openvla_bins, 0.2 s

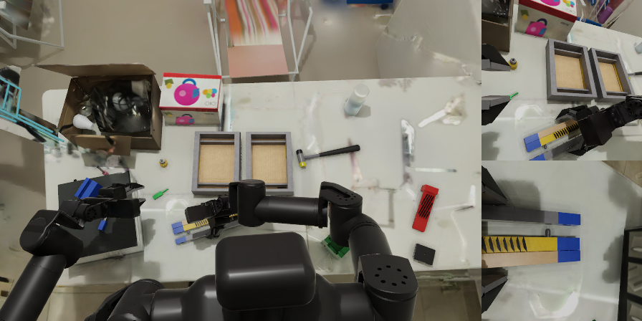R -120 214 1300, -46 43 78, -30 -90 33, 81. L -296 97 1109, 46 -14 88, 8 99 11, 30. Camera 1308, -1 -33 -94

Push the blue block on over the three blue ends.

127 125 128 127 128 128 180 128 128 128 128 128 128 73
